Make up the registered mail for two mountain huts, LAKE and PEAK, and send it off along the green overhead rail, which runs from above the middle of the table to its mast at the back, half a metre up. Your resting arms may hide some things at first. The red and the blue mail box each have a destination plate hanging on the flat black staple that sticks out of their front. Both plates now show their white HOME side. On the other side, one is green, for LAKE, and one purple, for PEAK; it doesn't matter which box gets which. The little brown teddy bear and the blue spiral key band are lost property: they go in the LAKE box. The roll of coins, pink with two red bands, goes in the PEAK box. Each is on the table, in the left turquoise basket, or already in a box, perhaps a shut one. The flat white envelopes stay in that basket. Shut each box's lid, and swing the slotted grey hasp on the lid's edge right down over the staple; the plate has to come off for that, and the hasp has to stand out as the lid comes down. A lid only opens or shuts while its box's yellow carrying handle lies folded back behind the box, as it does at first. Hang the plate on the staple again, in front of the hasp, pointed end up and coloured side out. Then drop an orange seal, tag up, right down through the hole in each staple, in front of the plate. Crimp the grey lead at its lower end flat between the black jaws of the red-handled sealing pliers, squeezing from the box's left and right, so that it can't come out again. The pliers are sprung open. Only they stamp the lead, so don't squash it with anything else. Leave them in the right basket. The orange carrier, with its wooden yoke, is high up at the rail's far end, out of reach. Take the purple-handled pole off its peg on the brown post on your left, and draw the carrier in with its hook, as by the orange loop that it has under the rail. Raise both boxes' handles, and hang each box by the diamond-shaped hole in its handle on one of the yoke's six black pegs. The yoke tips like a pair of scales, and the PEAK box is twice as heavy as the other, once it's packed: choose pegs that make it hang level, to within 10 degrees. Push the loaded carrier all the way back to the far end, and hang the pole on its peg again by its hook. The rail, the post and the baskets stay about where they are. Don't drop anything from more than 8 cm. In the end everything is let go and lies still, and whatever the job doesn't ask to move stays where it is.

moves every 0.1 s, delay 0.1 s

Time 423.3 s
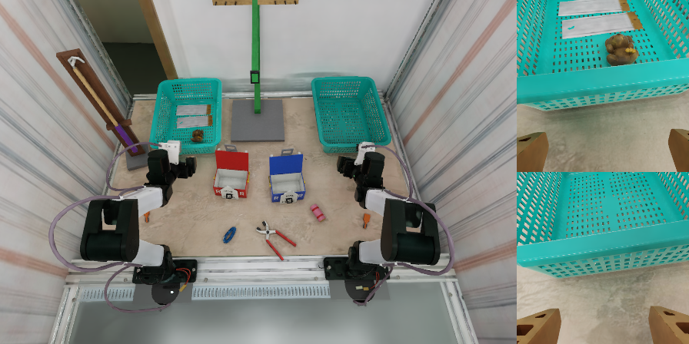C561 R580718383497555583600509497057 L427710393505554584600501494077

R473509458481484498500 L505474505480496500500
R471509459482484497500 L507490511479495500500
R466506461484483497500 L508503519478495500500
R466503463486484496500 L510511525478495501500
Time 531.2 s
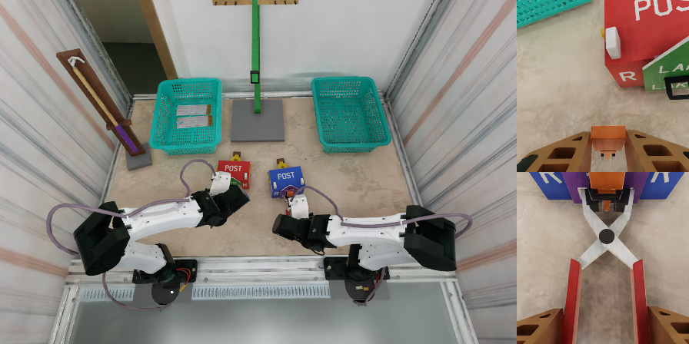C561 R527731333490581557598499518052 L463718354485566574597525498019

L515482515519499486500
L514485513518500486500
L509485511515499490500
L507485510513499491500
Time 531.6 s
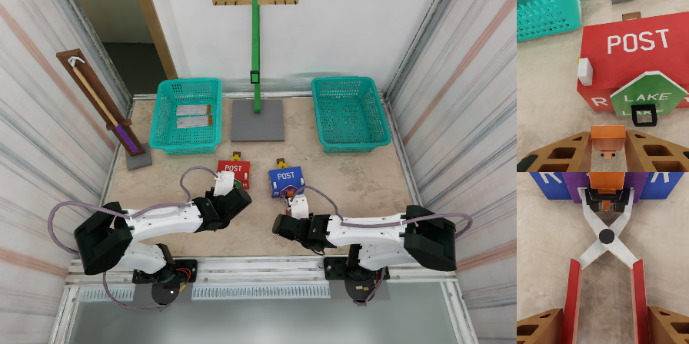C561 R527731333490581557598499518052 L468717357493559581599515498019

L506486509512499492500
L505490507511499493500
L504492506510499494500
L503492506509499495500
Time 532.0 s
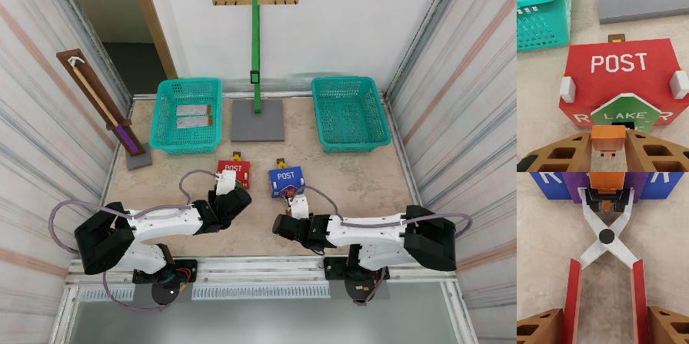C561 R527731333490581557598499518052 L472715359499553585600508496019

L502492506509499495500
L502492505509498495500
L500493504508498496500
L497493503506497498500
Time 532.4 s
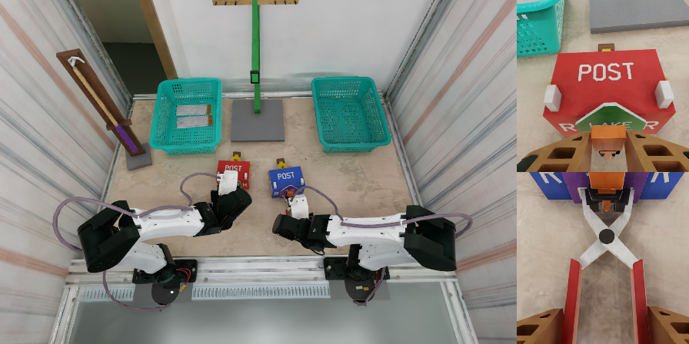C561 R527731333490581557598499518052 L475715360503549587600504495019

L494493502505497498500
L492494501504497499500
L492495501504497500500
L491495500503497500500
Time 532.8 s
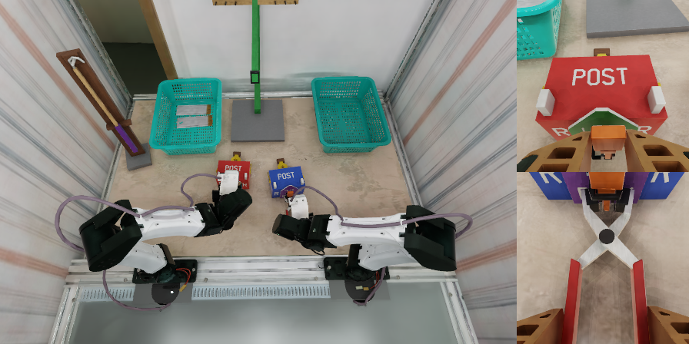C561 R527731333490581557598499518052 L475715360503547588600502495019

L493495500503497500500
L495494501502498499500
L497494500
L499495500
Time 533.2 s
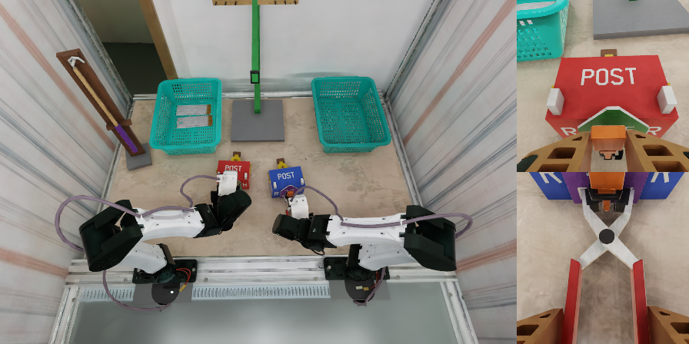C561 R527731333490581557598499518052 L473714361501546589600503497019

L500496500
hold
hold
hold
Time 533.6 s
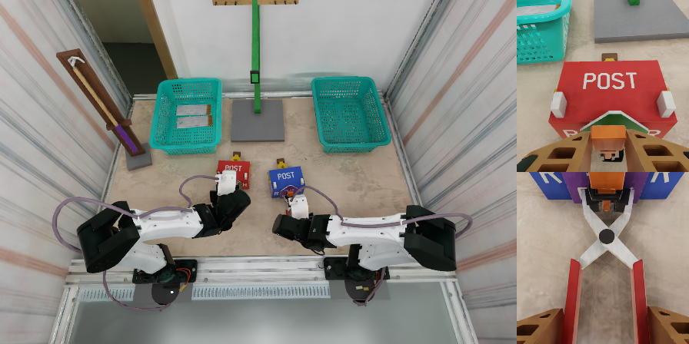C561 R527731333490581557598499518052 L473713361501545589600503498019

R500500499500500500460 L501502501499501500490
R500500499500500500460 L502504503
R500500500500500500466 L503505504498502499490
R500500500500500500467 L504507505498503499490
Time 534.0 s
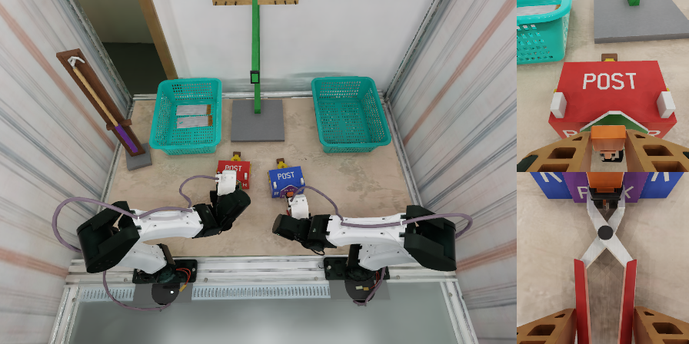C561 R527731333490582557598499518034 L474713361502545590600502497019

R500500500500500500467 L504508503497503500490
L503508503497503500490
L502509502497502501490
L502508502497502501490
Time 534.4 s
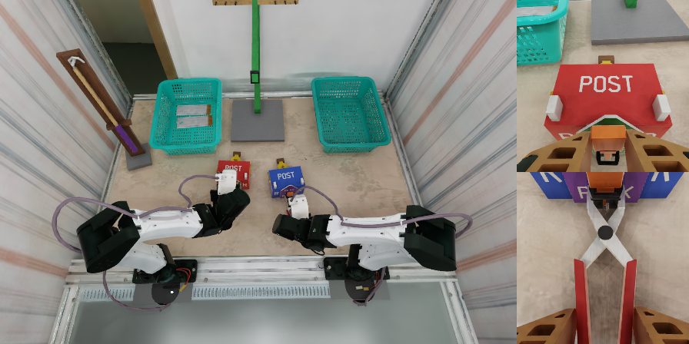C561 R527731333490582557598499518034 L474713361503545589600501497019

L501508502497502501490
L502508502497502501490
L502508501498502501490
L502507500
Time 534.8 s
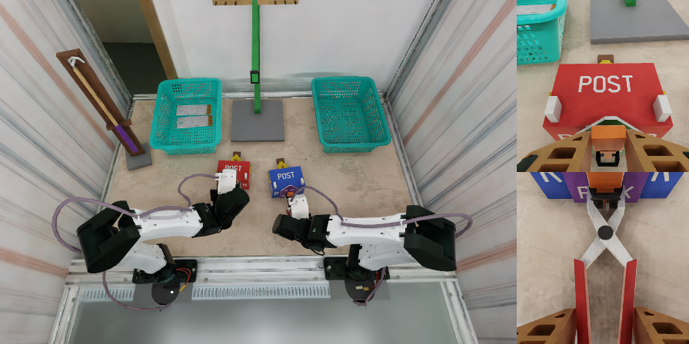C561 R527731333490582557598499518034 L474714362504546589600501496019

L501504500
hold
hold
hold
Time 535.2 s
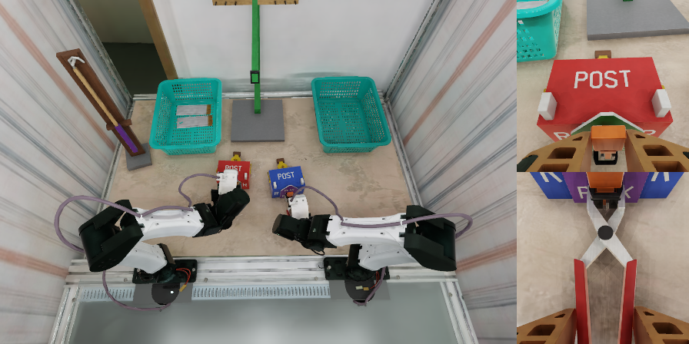C561 R527731333490582557598499518034 L475715362504547588600501494019

hold
R500500500500500500508 L498501501
L498502501
R500500500500500500514 L498502501
hold
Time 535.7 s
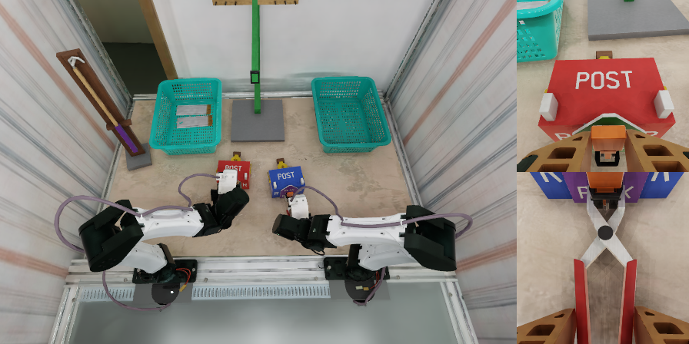C561 R527731333490582557598499518044 L474715362504547588600502495019

R500500500500500500496
R500500500500500500489
R500500500500500500493
hold
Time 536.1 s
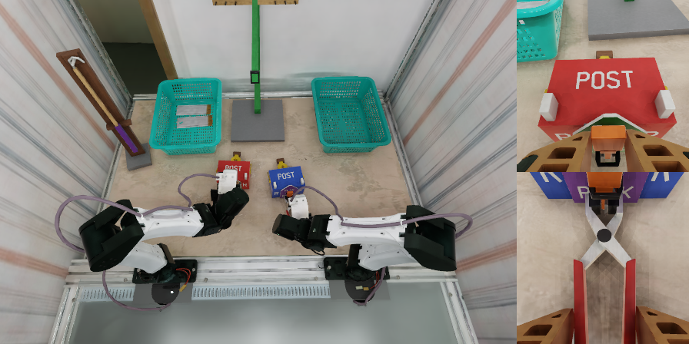C561 R527731333490582557598499518038 L474715362504546588600501495019

hold
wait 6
R500500500500500500506
R500500500500500500506
hold
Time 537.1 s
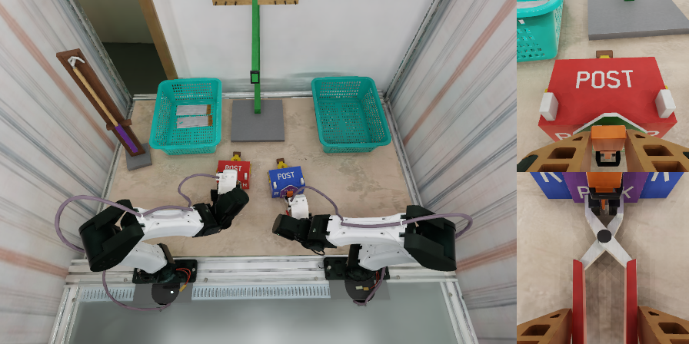C561 R527731333490582557598499518044 L474715362504546588600502495019

hold
hold
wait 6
R500500497500500500504
R501500494
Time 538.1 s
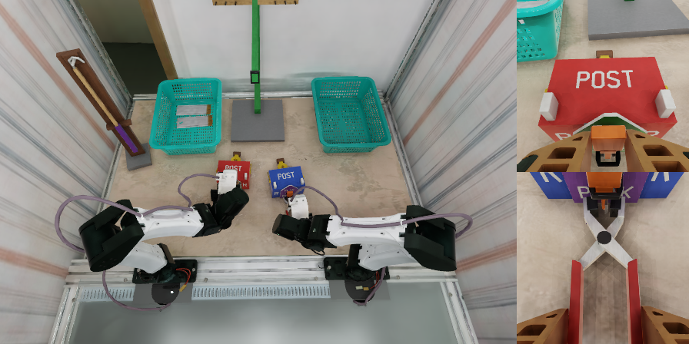C561 R527731333490582557598500518047 L474715362504546588600502495019

R502500490
R502500487
R503500489
R505500491
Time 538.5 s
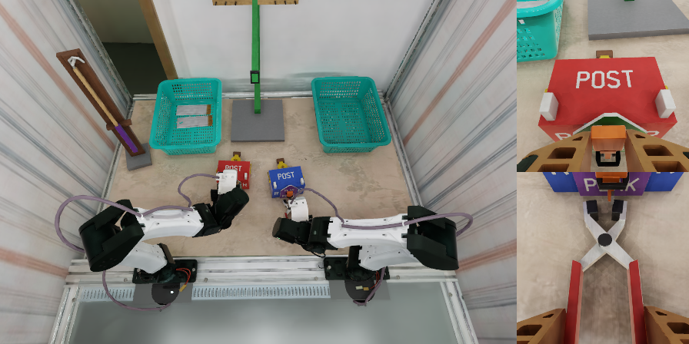C561 R526731329488582556598501519048 L474715362504546588600502495019

R506500492502502499500
R505500492502502499500
R506500492503502498500
R507500495503502498500
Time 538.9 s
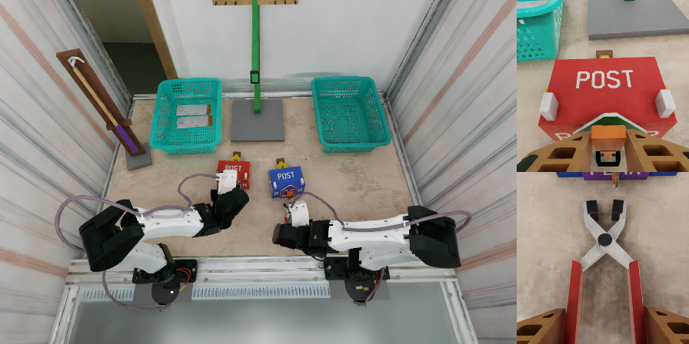C561 R526731326488583555598502519048 L474715362504546588600502495019

R506499498503502498500
R506499501503503498500
R505498502504502498500
R504498502504501498500
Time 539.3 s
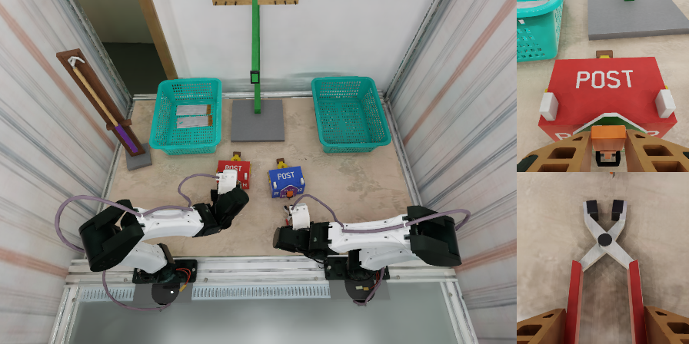C561 R527732325489583555598501518048 L474715362504546588600502495019

R503498502504501499500
R503499502503501499500
R503499502
R502500501
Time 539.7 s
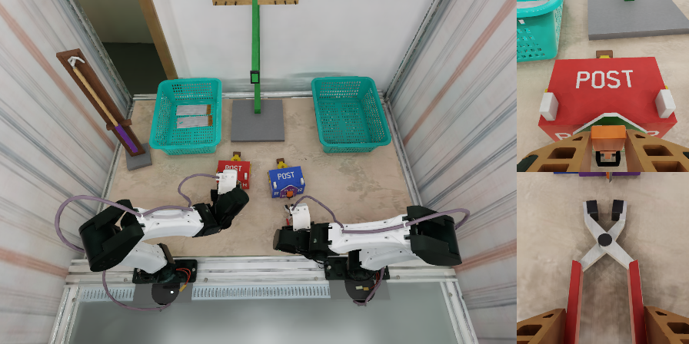C561 R528731326490581557598501517048 L474715362504546588600502495019

hold
hold
hold
hold
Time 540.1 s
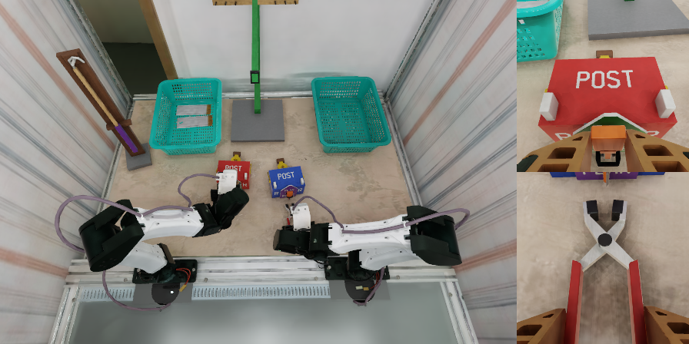C561 R528731326490581558599500517048 L474715362504547588600502495019

L500503500
L500505500
L500508500
L500508500
L501510500
L501511500
